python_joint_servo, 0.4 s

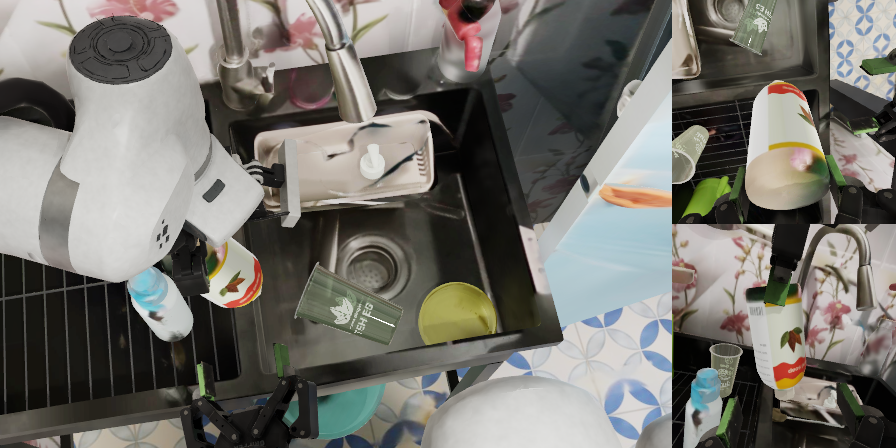R joints 78 23 9 -147 -94 86 151, 282 56 349, 100 0 2, 0 -94 34, 88. L joints -11 -13 -18 -139 -6 123 65, 381 85 422, -6 2 -100, -100 -1 6, 69. Camera 70 -13 1226, 37 -6 -93, -17 -99 0
right.servo_j([1.369, 0.398, 0.160, -2.574, -1.644, 1.502, 2.633])
right.gripper.move(0.088)
left.servo_j([-0.191, -0.231, -0.318, -2.427, -0.097, 2.142, 1.141])
left.gripper.move(0.069)

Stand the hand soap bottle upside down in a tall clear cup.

right.servo_j([1.372, 0.398, 0.169, -2.577, -1.627, 1.502, 2.636])
left.servo_j([-0.136, -0.035, -0.305, -2.288, 0.219, 2.227, 1.232])
left.gripper.move(0.029)
